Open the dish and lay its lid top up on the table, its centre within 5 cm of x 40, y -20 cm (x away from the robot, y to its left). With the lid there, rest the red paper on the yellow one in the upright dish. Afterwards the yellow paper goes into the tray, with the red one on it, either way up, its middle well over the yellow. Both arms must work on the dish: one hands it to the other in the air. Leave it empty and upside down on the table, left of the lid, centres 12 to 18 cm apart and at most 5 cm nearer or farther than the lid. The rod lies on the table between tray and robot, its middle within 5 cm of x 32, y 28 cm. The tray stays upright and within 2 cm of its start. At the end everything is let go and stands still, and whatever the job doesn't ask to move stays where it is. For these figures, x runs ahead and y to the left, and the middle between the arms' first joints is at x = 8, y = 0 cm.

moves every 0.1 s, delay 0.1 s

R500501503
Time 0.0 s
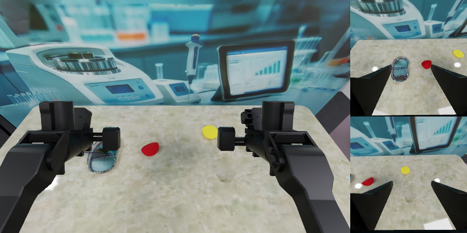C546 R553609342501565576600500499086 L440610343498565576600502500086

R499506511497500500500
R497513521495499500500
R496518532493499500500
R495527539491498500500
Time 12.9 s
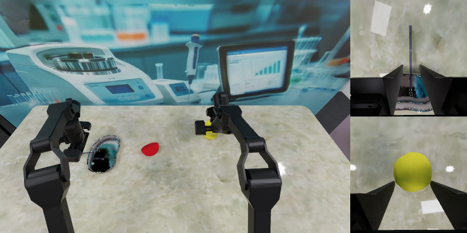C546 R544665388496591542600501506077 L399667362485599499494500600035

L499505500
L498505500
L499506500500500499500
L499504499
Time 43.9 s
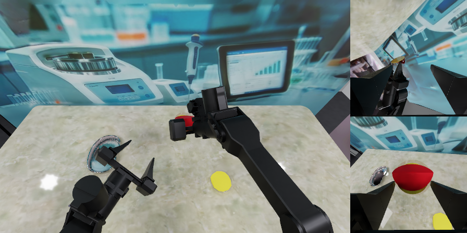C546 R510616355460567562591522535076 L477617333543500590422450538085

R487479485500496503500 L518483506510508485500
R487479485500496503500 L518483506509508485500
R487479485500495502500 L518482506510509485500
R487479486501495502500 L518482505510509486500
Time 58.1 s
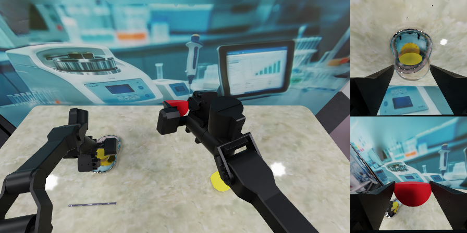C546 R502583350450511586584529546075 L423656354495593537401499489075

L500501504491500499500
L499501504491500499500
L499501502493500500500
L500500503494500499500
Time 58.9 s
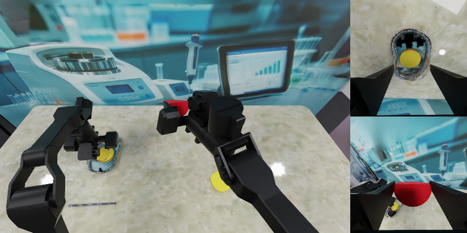C546 R502583350450511586584529546075 L422657357498599515401499490075

hold
hold
hold
hold
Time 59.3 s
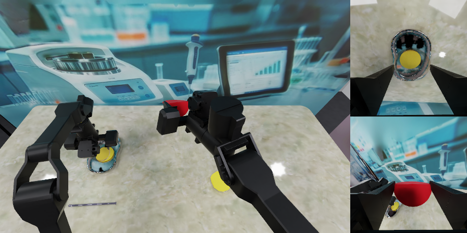C546 R502583350450511586584529546075 L422657357498599512401500490075

L499486501508500501500
L499470502516500502500
L516467499518504503500
L531471495516508503500
L540475493515510502500
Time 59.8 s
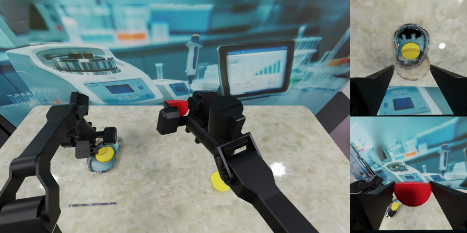C546 R502583350450511586584529546075 L426647358496595530400498493075

L538474493515510501500
L538474493515510501500
L539474493515511500500
L538475493515511500500
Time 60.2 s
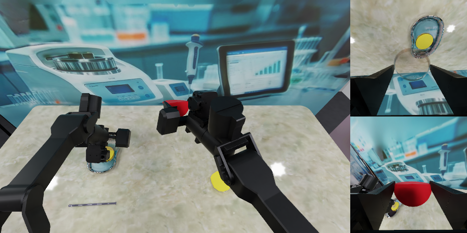C546 R502583350450511586584529546075 L441636355500587550400497507075

L538474493515511499500
L538473493515510499500
L538474492515511498500
L522484495511522514500
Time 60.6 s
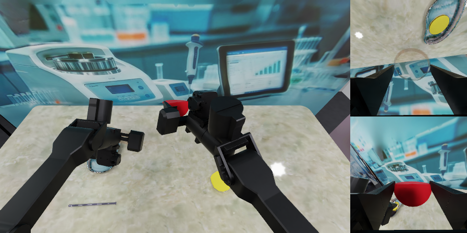C546 R502583350450511586584529546075 L457626353510574566402495521075

L507496498509532531500
L500500500508537540500
L500501500508537540500
L500500500508538540500
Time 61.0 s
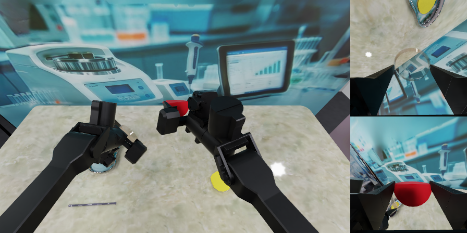C546 R502583350450511586584529546075 L460623352513571570430457557075

L500501500507538541500
L500500500508537540500
L501499500508537539500
L501501499507537539500
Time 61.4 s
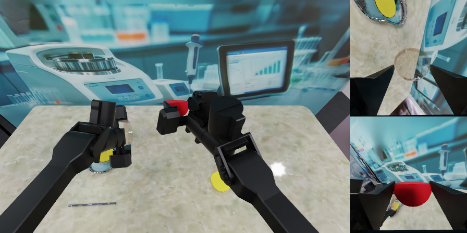C546 R502583350450511586584529546075 L460623352513571570498430571075

L500499500508537540500
L500500500508537540500
L500500500508537540500
L500500500508538540500
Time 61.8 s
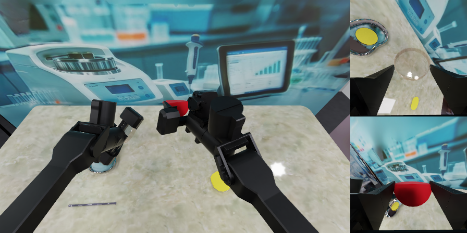C546 R502583350450511586584529546075 L460623352513570570568442546075

L500500500508537540500
L500500500508537540500
L500500500507537539500
L500500500504522523500
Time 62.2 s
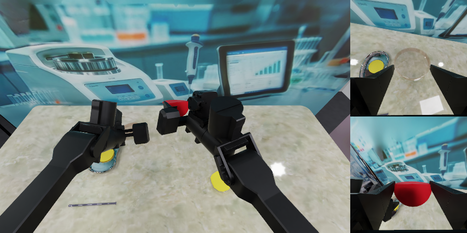C546 R502583350450511586584529546075 L461623352513570570599488494075

L500500500502507508500
hold
hold
hold
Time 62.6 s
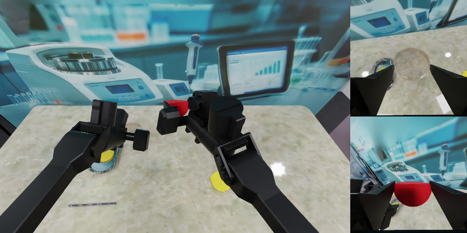C546 R502583350450511586584529546075 L461623352513570570598501481075

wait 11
L502501501
L508506503501502500500
L516514504501505499500
L524522505501507500500
L531528504502508499500
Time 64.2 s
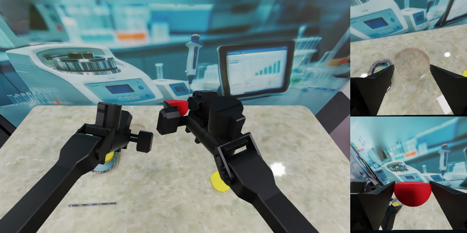C546 R502583350450511586584529546075 L465626353516569571597501477075

L537532501503509499500
L540535498503510499500
L543538493503511499500
L544538488503512499500
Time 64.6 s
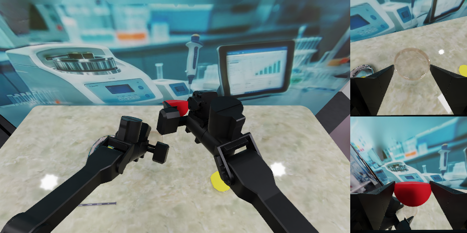C546 R502583350450511586584529546075 L480639353526566570593501464075

L542539482503512498500
L540537478504512498500
L536535473503512498500
L531531472503511498500
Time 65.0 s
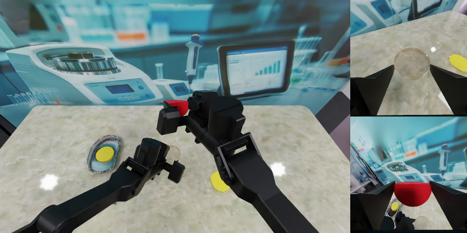C546 R502583350450511586584529546075 L496654345540562568586501449075

L525527471503510498500
L521523473502509498500
L516518476501507499500
L510513482501505499500
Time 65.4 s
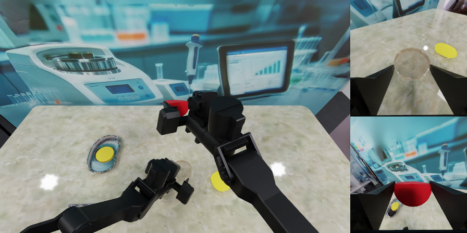C546 R502583350450511586584529546075 L506664334550558564578501438075

L505509489501503500500
L502503496
L501502498
hold
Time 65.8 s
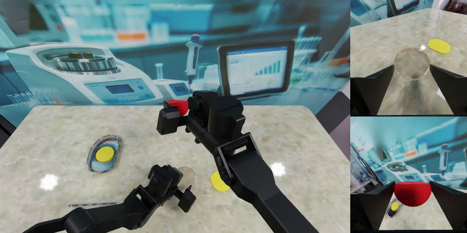C546 R502583350450511586584529546075 L508666331553557563576501435075

hold
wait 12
L500501500
L500505500
L500507500
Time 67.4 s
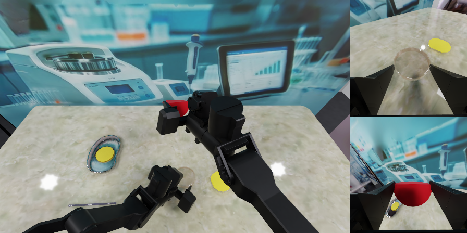C546 R502583350450511586584529546075 L508667331553557563576501435075

L500506500
L499505500
L500505500
L500503500
